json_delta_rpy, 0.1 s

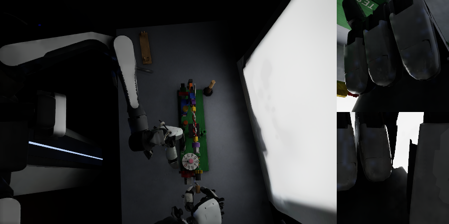R 458 -203 104, 7 86 -51, -100 8 0, 15, tips 34 92 68, 35 50 73, 22 72 5, 35 72 -11, 51 70 -24. L 404 -75 53, 63 -71 -31, 43 66 -62, 86, tips 29 -129 75, 34 -16 79, 19 -71 12, 34 -70 -2, 41 -78 -26. Camera 358 -130 866, 3 29 -96, 99 -11 0

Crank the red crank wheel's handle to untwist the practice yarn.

{"right": {"position": {"x": 1.1, "y": 0.0, "z": -2.4}, "grip": 0.00}, "left": {"position": {"x": 0.5, "y": -0.1, "z": 0.0}, "grip": 0.96}}
